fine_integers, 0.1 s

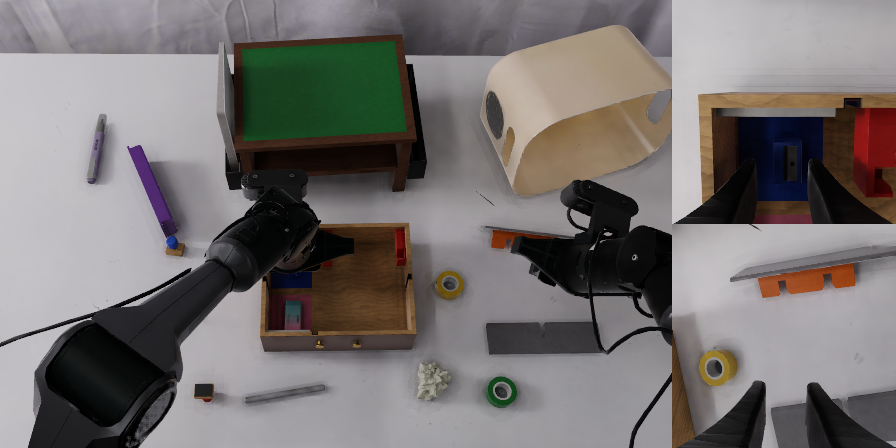R 362 -252 118, 35 22 -91, -22 -93 -31, 22. L 399 76 61, 26 2 -97, 4 -100 -1, 27. Camera -9 8 972, 45 1 -89, 2 -100 0
36184,-25215,11793,-27986,3891,-4705,2192,39949,7563,6075,-30990,-573,-4079,2709

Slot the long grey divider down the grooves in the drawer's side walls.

36817,-26384,10980,-27002,5892,-3942,2202,41843,7976,10450,-31046,-167,-4388,2772
